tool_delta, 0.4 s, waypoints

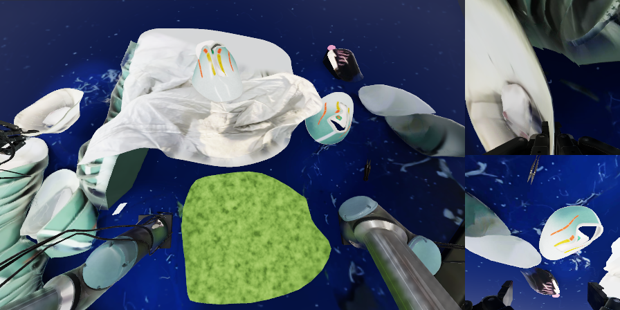R 634 227 131, 0 87 49, -100 2 -3, 87. L -772 489 166, 10 87 48, -12 49 -86, 7. Camera 663, 1 99 16, 100 -1 0

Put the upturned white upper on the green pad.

L583417360500507510493
